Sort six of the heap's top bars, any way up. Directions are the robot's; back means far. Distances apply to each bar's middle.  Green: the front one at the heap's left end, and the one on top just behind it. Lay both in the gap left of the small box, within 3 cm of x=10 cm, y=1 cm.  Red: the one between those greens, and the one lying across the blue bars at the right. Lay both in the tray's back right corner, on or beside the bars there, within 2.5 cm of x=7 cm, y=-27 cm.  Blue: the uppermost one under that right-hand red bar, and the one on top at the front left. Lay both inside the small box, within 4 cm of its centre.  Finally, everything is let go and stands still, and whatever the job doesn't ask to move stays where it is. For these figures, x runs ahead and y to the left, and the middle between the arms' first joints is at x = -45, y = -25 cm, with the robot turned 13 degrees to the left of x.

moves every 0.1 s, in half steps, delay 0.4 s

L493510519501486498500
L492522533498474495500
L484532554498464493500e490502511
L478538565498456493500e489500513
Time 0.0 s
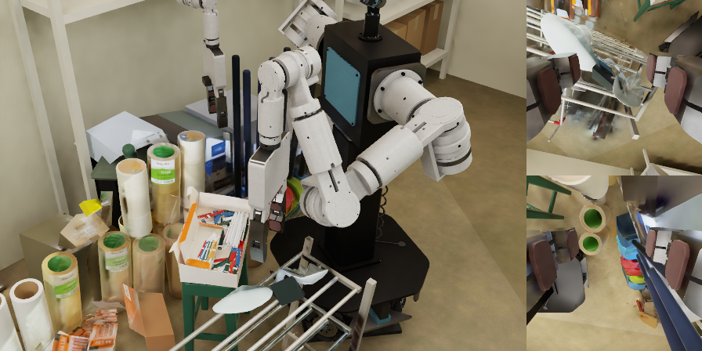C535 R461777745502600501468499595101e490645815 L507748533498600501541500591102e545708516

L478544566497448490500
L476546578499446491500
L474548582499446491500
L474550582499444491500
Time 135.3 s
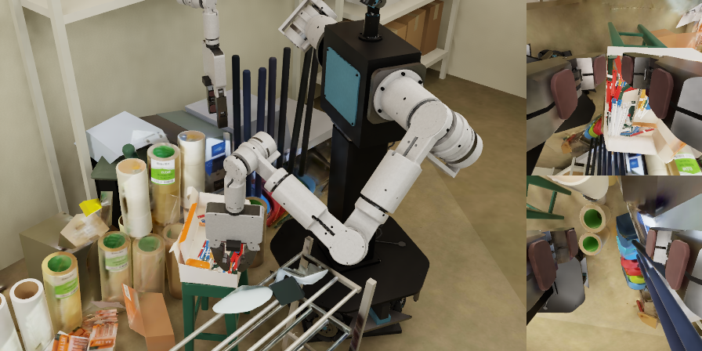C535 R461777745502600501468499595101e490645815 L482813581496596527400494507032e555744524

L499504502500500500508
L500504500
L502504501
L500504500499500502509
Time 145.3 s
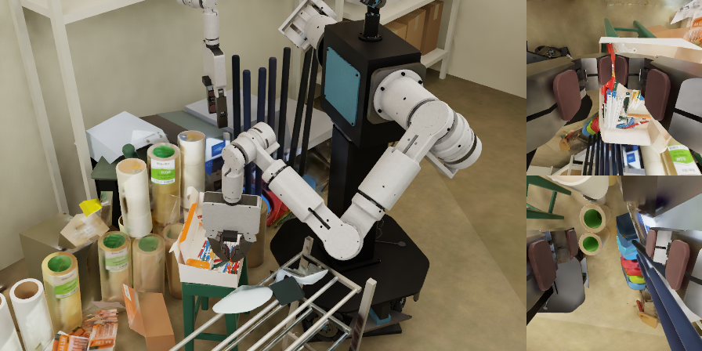C535 R461777745502600501468499595101e490645815 L480807585494596527401492507022e552740525

L506514489498500499520
L512530479498500499515
L512532479
L511528483501498498505
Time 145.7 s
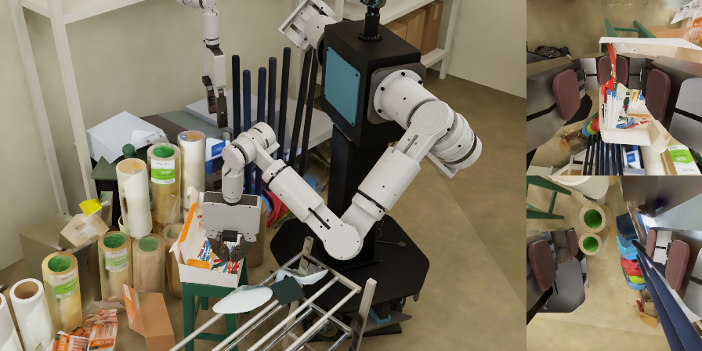C535 R461777745502600501468499595101e490645815 L480807585494596527401492507024e552740525

L506514489
L503504497
L500500500500500500509
hold
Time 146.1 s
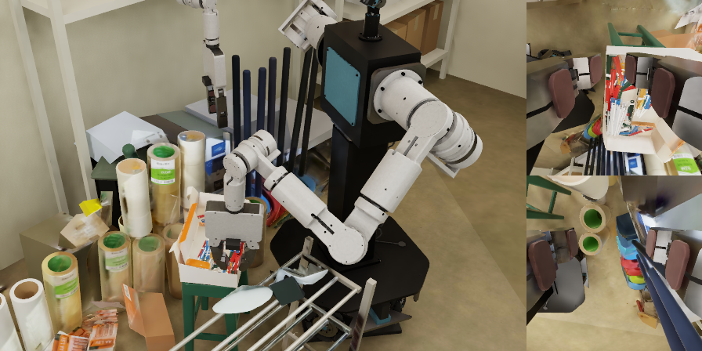C535 R461777745502600501468499595101e490645815 L482813581496596526400494507042e554742523

hold
L500500500500502500507
hold
hold
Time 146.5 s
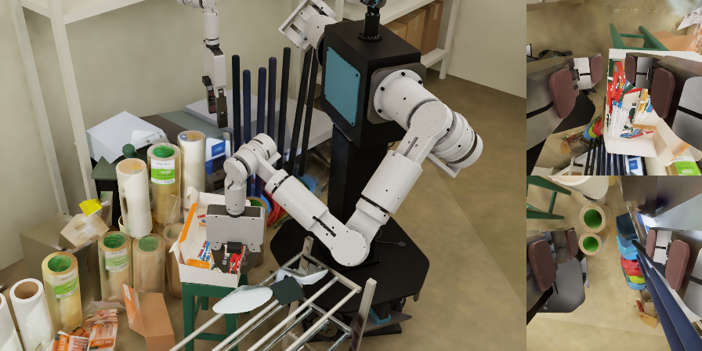C535 R461777745502600501468499595101e490645815 L483814581496596527400494506038e555743523

L500500500500500500506
hold
hold
L500500500500500500507
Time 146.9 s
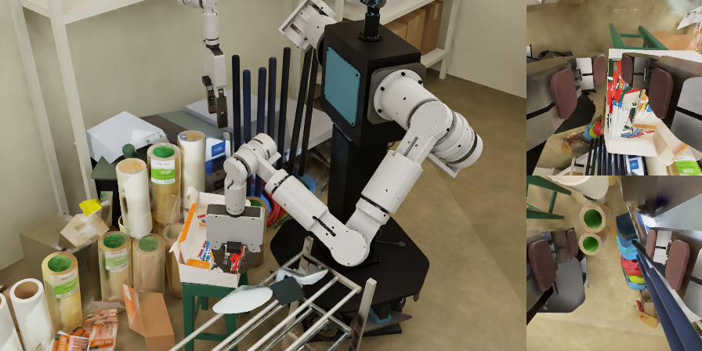C535 R461777745502600501468499595101e490645815 L483814581496596526400494507038e555743523

hold
hold
L500500500500500500507
hold
